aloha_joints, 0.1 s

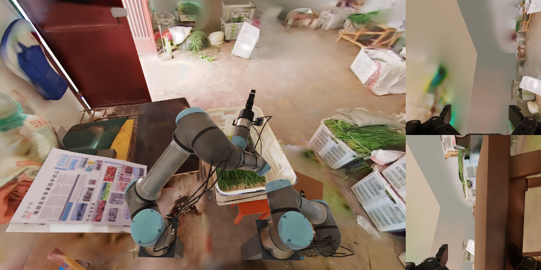R joints 0 41 51 -276 -25 -87, 372 -692 282, 90 -43 3, 2 -1 -100, 87. L joints 31 -45 93 -249 -52 284, 624 -194 1028, 90 -32 29, 27 -10 -96, 88. Camera -128 60 1582, 64 2 -77, 2 -100 -1
[0.538, -0.792, 1.629, -4.353, -0.912, 4.950, 1.00, -0.007, 0.718, 0.890, -4.814, -0.440, -1.510, 1.00]

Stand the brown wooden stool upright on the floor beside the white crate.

[0.538, -0.792, 1.629, -4.353, -0.912, 4.950, 1.00, -0.073, 0.721, 0.928, -4.864, -0.374, -1.498, 0.99]
